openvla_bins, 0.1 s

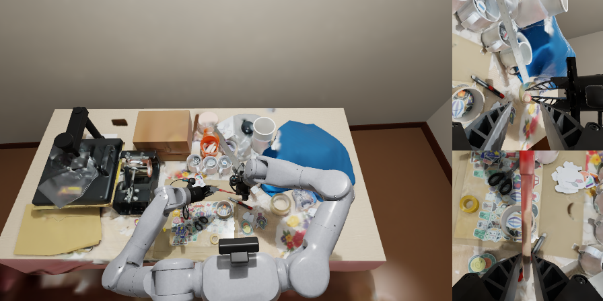R 52 203 1289, -33 51 80, -6 -85 52, 10. L -46 191 1230, 77 -2 64, 57 -45 -69, 33. Camera 1391, -1 -52 -86

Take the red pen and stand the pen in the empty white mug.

128 128 128 128 128 128 0 134 128 133 128 128 128 106
